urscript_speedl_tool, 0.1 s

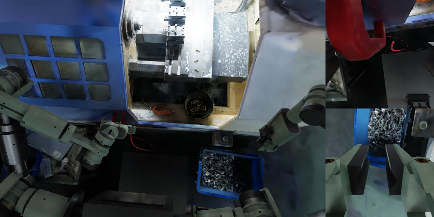R 374 820 41, -9 93 -35, 1 35 94, 17. L -230 895 135, -11 96 26, 96 17 -20, 75. Camera 1340, -3 97 23, 100 3 0

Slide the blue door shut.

speedl(in_tool([0.000, 0.000, 0.000, 0.00, 0.00, 0.00]), a=5) # right
rq_move(190) # right
speedl(in_tool([0.010, 0.051, -0.010, -0.15, -0.03, -0.06]), a=5) # left
rq_move(0) # left
